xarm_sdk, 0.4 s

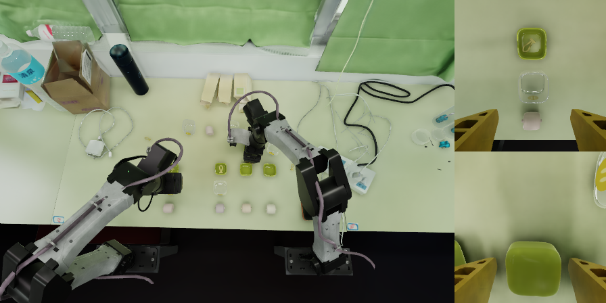R 385 -98 16, 2 19 -98, 99 -15 0, 66. L 234 185 109, 20 -1 -98, -1 -100 1, 66. Camera 70 -26 903, 32 1 -95, 1 -100 -1
right.set_servo_cartesian([384.8, -97.7, 15.9, -179.7, -11.2, 81.5])
right.set_gripper_position(597)
left.set_servo_cartesian([233.6, 185.2, 108.9, 179.6, -11.3, -0.3])
left.set_gripper_position(600)

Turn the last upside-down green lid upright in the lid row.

right.set_servo_cartesian([384.9, -97.5, 16.1, -179.7, -11.2, 81.5])
right.set_gripper_position(276)
left.set_servo_cartesian([234.5, 185.8, 109.6, 179.8, -11.6, -0.3])
left.set_gripper_position(607)
